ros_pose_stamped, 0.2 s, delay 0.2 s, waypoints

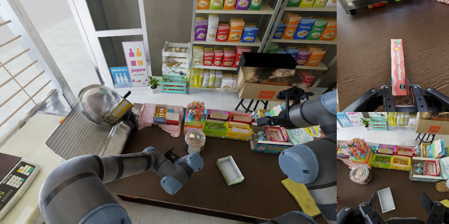R 371 -393 425, 49 3 -87, 0 -100 -3, 88. L 330 46 47, 24 44 -87, 88 -48 0, 31. Camera -68 0 957, 69 4 -72, 3 -100 -2
right_pose: {position: {x: 0.3711, y: -0.3931, z: 0.4246}, orientation: {x: -0.967, y: 0.002, z: -0.256, w: 0.014}}
right_gripper: {position: 0.0876}
left_pose: {position: {x: 0.3304, y: 0.0465, z: 0.0467}, orientation: {x: -0.831, y: -0.492, z: -0.224, w: 0.131}}
left_gripper: {position: 0.0311}

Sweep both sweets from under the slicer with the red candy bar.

left_pose: {position: {x: 0.3303, y: 0.1891, z: 0.0384}, orientation: {x: -0.732, y: -0.630, z: -0.197, w: 0.168}}
left_gripper: {position: 0.0000}
